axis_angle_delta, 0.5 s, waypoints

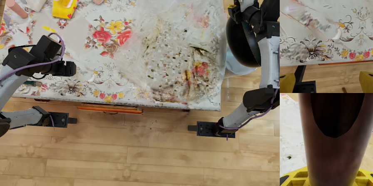R 547 -407 317, 78 33 -53, 56 -76 34, 24. L 220 323 237, 19 -12 -97, -1 -99 12, 79. Camera -3 1 1036, 17 -3 -98, 6 -100 4

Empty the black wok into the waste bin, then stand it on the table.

right position: -0.8 0.3 0.2; rotation: 0.96 0.28 0.08 7.4; gripper: 0.0
left position: 0.0 0.1 -0.1; rotation: -0.99 -0.09 0.06 0.2; gripper: 8.0
